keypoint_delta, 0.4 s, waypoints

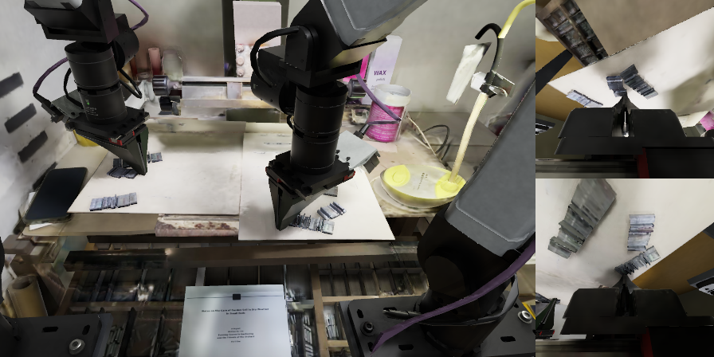R 40 331 336, 1 100 2, 56 1 -83, 0. L -206 330 452, -2 100 6, 35 -4 93, 0. Camera 347, 3 61 79, 100 -4 0

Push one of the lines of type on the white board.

R495499507496499510496500509 L500500499500500499500500499
